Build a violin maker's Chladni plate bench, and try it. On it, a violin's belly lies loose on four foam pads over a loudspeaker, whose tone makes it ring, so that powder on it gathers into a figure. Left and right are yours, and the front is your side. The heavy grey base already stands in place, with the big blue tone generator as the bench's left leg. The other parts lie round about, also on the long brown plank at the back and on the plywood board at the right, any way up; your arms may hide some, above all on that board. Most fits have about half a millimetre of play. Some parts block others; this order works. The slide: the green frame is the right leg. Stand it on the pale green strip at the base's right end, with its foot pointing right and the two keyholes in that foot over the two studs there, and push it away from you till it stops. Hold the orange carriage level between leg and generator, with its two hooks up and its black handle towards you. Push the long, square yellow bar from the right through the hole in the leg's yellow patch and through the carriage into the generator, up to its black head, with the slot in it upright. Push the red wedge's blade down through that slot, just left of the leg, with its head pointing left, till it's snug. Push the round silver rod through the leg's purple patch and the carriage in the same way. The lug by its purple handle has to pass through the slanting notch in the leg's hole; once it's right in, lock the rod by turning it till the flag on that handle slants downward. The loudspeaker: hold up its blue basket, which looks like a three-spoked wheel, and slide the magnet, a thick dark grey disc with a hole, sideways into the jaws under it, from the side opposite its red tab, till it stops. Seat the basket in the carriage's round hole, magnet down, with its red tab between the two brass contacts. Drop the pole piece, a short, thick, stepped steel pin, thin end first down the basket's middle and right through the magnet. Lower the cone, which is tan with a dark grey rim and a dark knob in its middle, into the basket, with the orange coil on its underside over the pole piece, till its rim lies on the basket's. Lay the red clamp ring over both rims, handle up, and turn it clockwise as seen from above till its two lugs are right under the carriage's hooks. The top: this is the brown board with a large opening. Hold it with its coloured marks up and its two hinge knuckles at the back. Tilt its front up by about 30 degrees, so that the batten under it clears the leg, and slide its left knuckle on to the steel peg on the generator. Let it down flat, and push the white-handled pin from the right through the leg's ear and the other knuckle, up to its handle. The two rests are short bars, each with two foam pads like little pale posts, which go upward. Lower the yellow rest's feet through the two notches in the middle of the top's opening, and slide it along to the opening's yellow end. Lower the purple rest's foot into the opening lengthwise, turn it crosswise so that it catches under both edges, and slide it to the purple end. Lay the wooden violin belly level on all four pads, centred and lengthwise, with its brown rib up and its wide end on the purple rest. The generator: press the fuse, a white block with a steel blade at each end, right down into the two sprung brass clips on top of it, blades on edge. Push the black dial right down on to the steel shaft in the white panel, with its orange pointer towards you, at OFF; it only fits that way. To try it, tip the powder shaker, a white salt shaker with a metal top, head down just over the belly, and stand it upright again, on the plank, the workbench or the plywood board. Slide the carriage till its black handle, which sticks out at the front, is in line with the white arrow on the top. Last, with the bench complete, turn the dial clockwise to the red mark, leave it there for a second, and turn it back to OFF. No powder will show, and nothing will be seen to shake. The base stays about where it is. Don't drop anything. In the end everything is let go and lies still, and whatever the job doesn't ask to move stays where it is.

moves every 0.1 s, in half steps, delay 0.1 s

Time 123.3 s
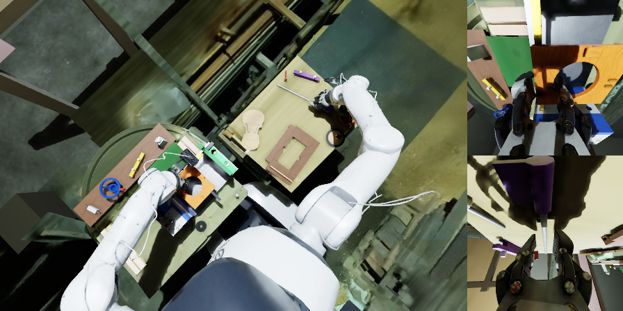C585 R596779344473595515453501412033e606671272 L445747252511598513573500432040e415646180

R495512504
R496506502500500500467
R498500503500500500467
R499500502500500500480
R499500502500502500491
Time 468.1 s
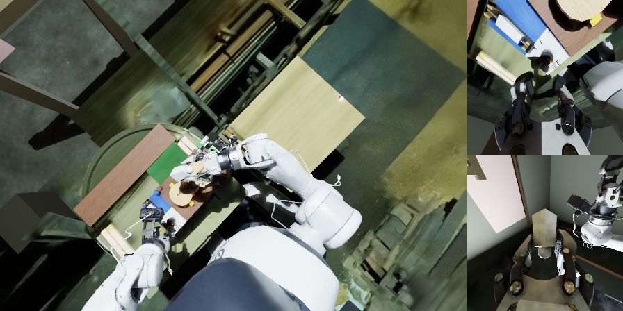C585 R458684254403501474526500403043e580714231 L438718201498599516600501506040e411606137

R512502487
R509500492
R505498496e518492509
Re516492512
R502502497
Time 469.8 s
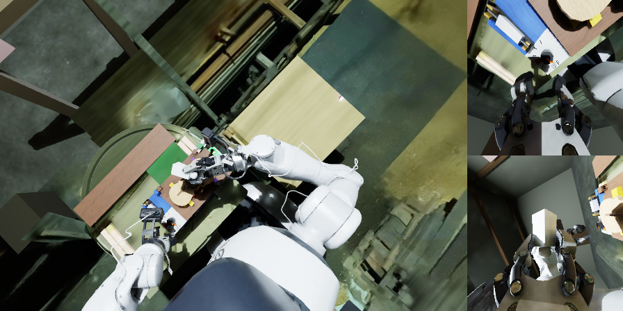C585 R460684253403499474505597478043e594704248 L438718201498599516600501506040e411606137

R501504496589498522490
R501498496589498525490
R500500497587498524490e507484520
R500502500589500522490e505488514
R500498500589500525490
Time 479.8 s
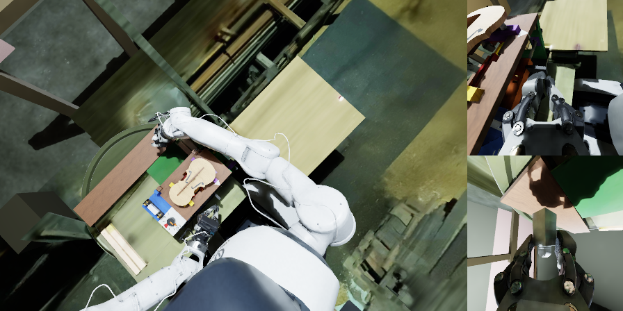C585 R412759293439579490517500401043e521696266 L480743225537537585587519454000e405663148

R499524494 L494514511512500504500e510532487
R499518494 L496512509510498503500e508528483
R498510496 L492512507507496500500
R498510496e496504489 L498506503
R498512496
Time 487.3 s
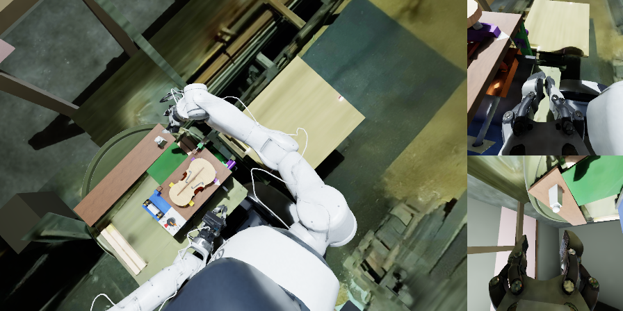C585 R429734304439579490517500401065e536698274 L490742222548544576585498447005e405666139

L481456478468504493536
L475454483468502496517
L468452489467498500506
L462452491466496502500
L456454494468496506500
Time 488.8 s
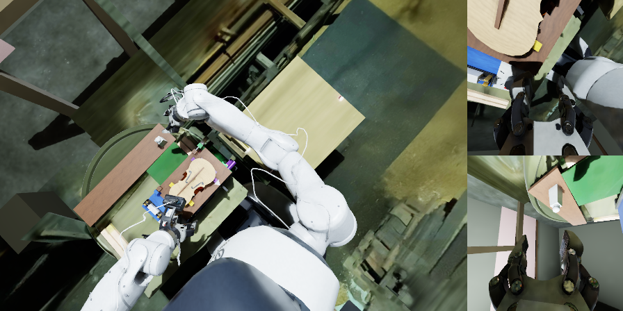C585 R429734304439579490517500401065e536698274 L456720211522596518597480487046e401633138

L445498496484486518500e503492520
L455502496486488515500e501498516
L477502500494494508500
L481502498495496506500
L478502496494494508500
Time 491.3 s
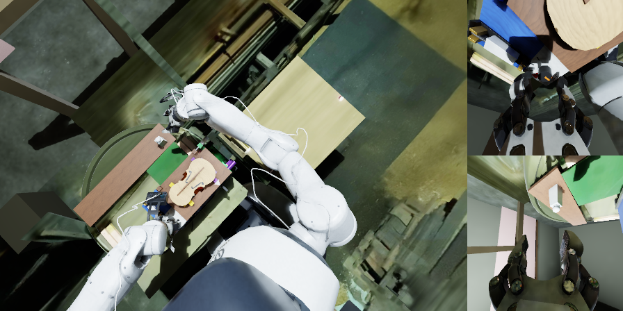C585 R429734304439579490517500401065e536698274 L439726209499600501600500505046e402631147

L500516500
L500518500
L500518500
L500512500
L500504500500500500460
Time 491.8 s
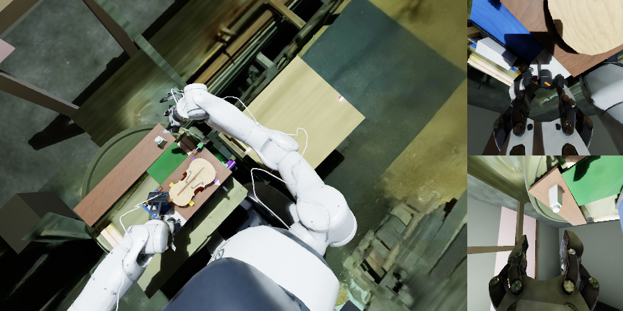C585 R429734304439579490517500401065e536698274 L439730208500600501600500505046e402632148

L500502503500500500460
L500502503500500500468
L499502502500500500473
L499502502500500500473
L499502502500500500473
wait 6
L499502502500528500490
L499502502500558500490
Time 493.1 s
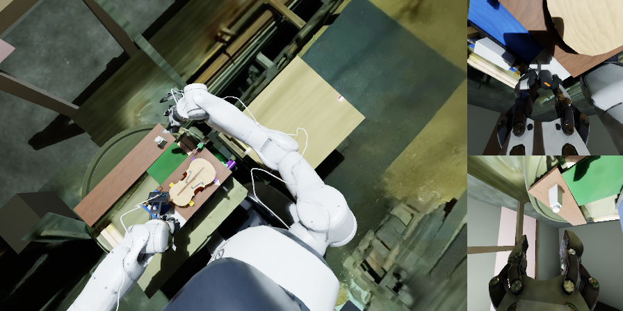C585 R429734304439579490517500401065e536698274 L439730208500600500600500501028e402632148

L499502502500568500490
L500502503500568500490
L502502501500566500490e500504500
L502502501500566500490e498510496
L502502501500566497490
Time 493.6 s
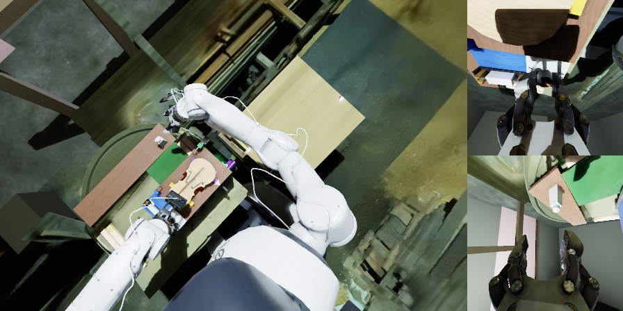C585 R429734304439579490517500401065e536698274 L438730209499600500578501437028e403630150

L503502500500566497490
L503502500501566498490
L503502500500568500490
L503502500498566499490e496516495
L504502498498566499490e495520494
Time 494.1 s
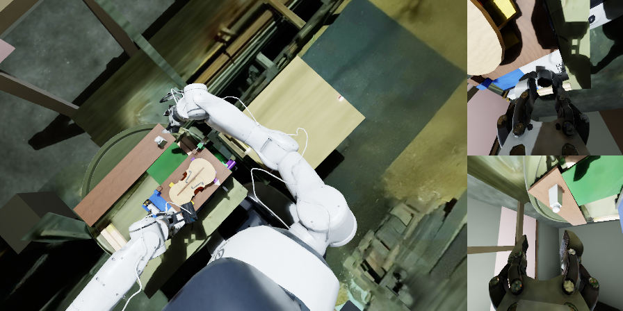C585 R429734304439579490517500401065e536698274 L438730209499600500525501403028e403630149

L506502499500566497490
L507502498500566497490
L505502496498536499490
L505502496497506498490e500498503
L505502496
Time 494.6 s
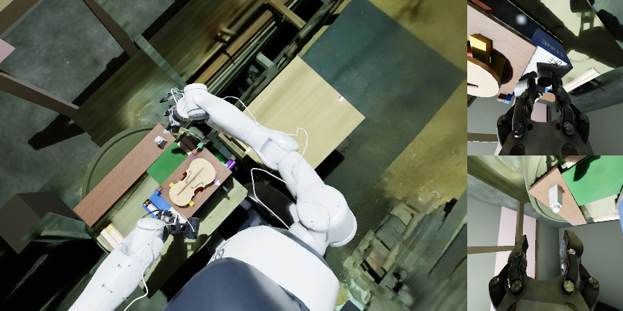C585 R429734304439579490517500401065e536698274 L438730210499600501484501401028e402634147

L505502496
L505502496
L505502496
L505502496
L505502496
L505502496
L505502496
L505502496
L505502496
L505502496
L504502498
L504502498
L505502496
L505502496
L505502496
L505502496
L504502498
L505502496
L505502496
L504502498
L505502496
L505502496
L505502496501472498490
L505502496501442498490
L502502497500434500490
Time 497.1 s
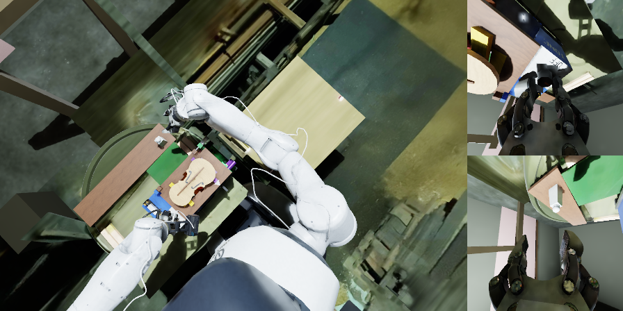C585 R429734304439579490517500401065e536698274 L438730209500600501500501400028e402632148

L504502498498434499490
L504502498498434499490
L503502500500434500490
L503502500500434500490
L503502500500434500490
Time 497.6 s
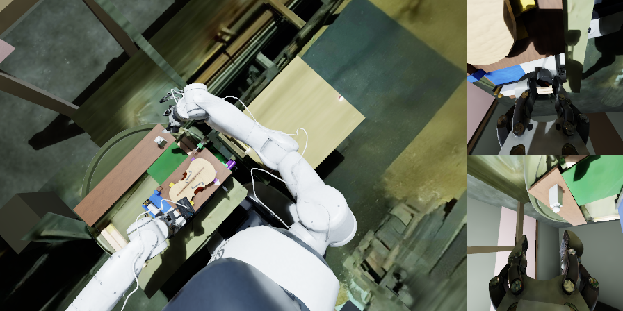C585 R429734304439579490517500401066e536698274 L438730209499600500564500423028e403631149

L503502500501432498490e494528488
L503502502501432498490e494530485
L503502502501432498490
L502502501501434498490
L500502503503434500490
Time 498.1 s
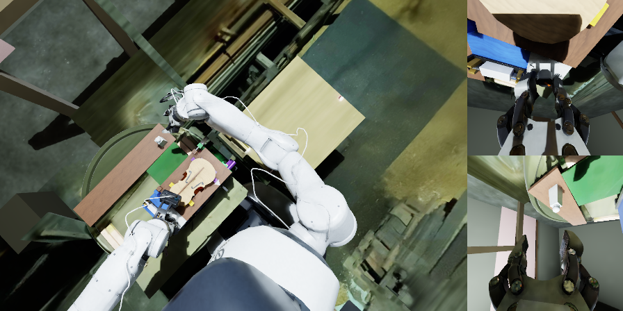C585 R429734304439579490517500401065e536698274 L438730208500600500597500477028e402635147

L500502503502432501490
L500502503500462500490
L500502503501492498490
L498502503
hold
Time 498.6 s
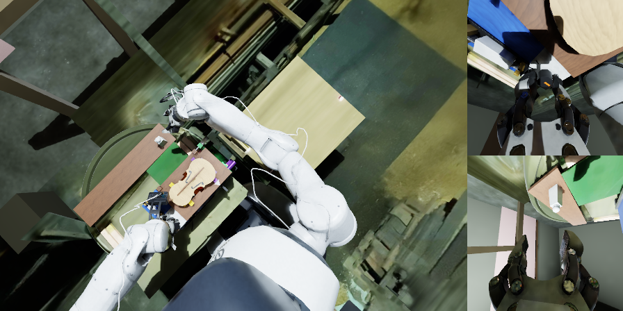C585 R429734304439579490517500401066e536698274 L439730208500600500600500507028e401638146

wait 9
L500500500
L501500498
L501500498500500500514
L500500500498500499514
L500500500498500499512
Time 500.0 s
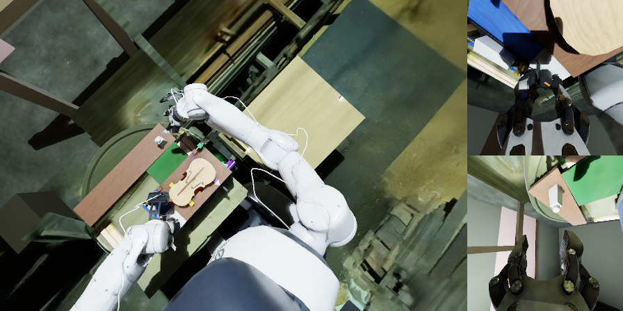C585 R429734304439579490517500401066e536698274 L439730208500600500600500507038e401638146

hold
hold
hold
hold
hold
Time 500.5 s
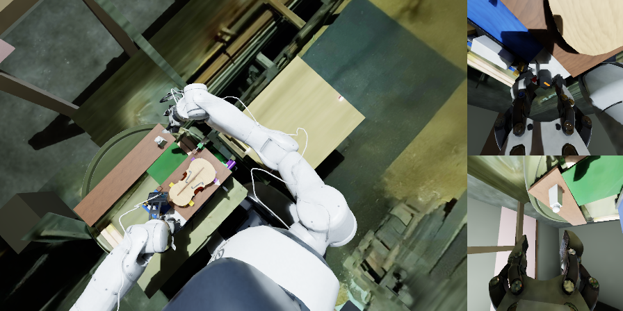C585 R429734304439579490517500401066e536698274 L439730208500600500600500507041e401637145

hold
L498476499
L498452499
L488440493
L476440482
L464450468
L462462464
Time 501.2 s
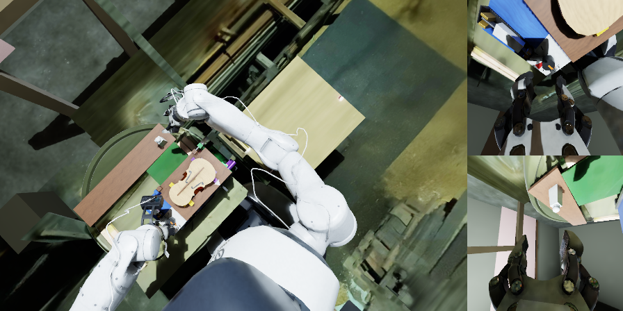C585 R429734304439579490517500401066e536698274 L436718205501600499600499506041e402632139

L465474466e508472446
L482486481e506472472
L484488485
L483486482
L482486481
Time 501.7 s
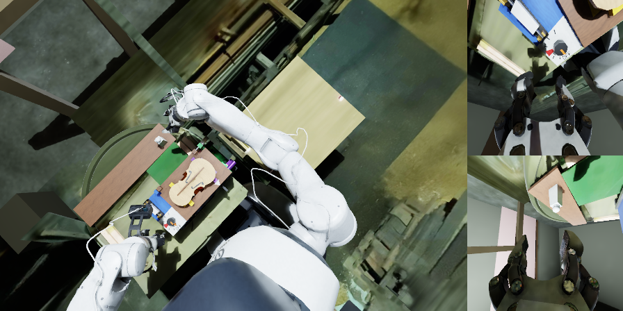C585 R429734304439579490517500401066e536698274 L429713198501600499600499506041e403627129

L487490485
L490492487e508480483
L491492488e508476486
L487492490
L490492490
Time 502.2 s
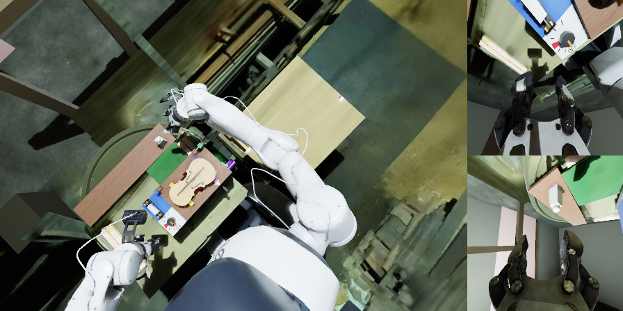C585 R429734304439579490517500401066e536698274 L426711195501600499600500506041e404625124

L490492490
L495496494
Le504488498
Le502488501
hold
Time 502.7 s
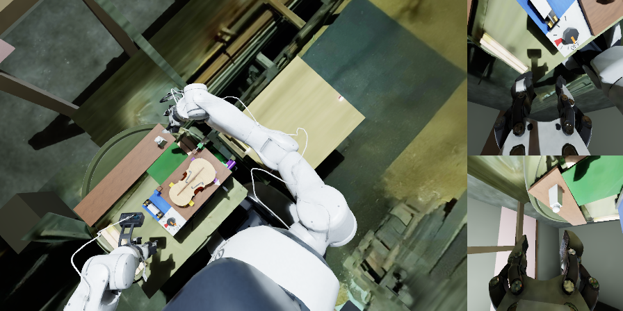C585 R429734304439579490517500401066e536698274 L425710193501600499600499507041e405624122

hold
hold
hold
hold
hold
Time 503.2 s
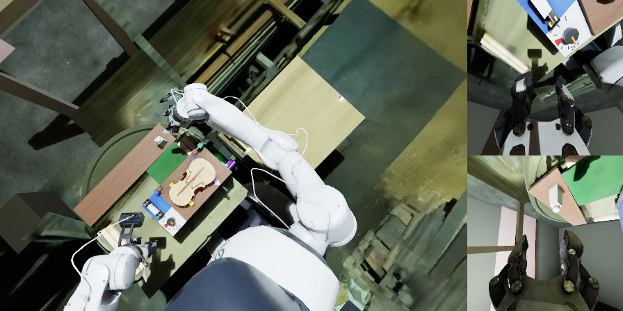C585 R429734304439579490517500401066e536698274 L425710193500600500600500507041e405623122

hold
hold
hold
hold
hold
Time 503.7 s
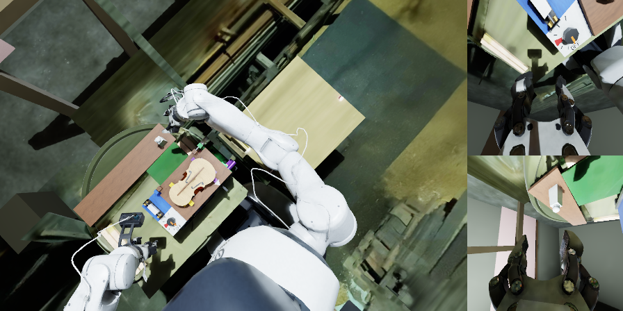C585 R429734304439579490517500401066e536698274 L425710193500600500600500507041e405623122

hold
hold
hold
hold
hold
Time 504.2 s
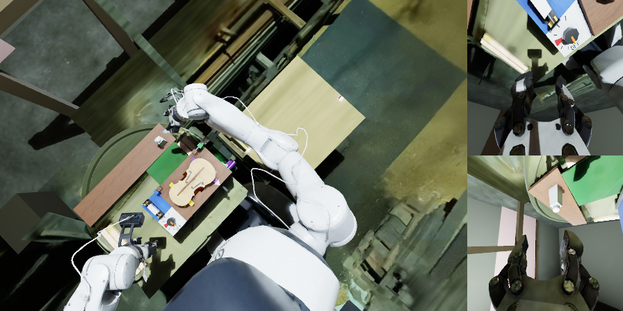C585 R429734304439579490517500401066e536698274 L425710193500600500600500507041e405623122

done
